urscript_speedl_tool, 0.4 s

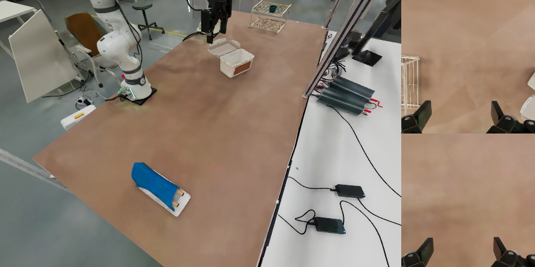R 49 283 629, 2 100 -1, -57 0 -82, 85. L 601 300 1545, -6 100 -1, -47 -4 -88, 83. Camera 773, -2 81 59, 100 3 0

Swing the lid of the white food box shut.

speedl(in_tool([-0.043, -0.092, 0.052, 0.17, 0.11, -0.42]), a=5) # right
rq_move(184) # right
speedl(in_tool([-0.055, 0.056, 0.112, -0.26, 0.08, 0.39]), a=5) # left
rq_move(188) # left
